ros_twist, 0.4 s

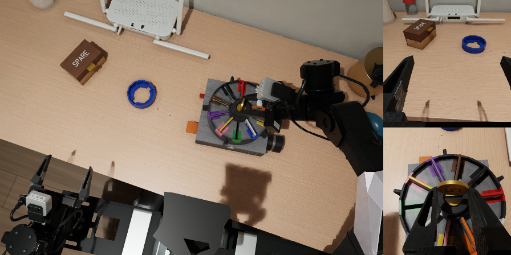R 347 -57 168, 3 83 -56, 100 -5 -1, 31. L 124 312 156, 100 -5 -8, -5 -100 -2, 94. Camera 99 21 929, 22 5 -98, 21 -98 0

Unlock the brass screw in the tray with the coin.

right_twist: {linear: {x: -0.095, y: -0.043, z: -0.012}, angular: {x: -0.65, y: 0.04, z: -0.03}}
right_gripper: {position: 0.020}
left_twist: {linear: {x: 0.000, y: 0.000, z: 0.000}, angular: {x: 0.00, y: 0.00, z: 0.00}}
left_gripper: {position: 0.094}
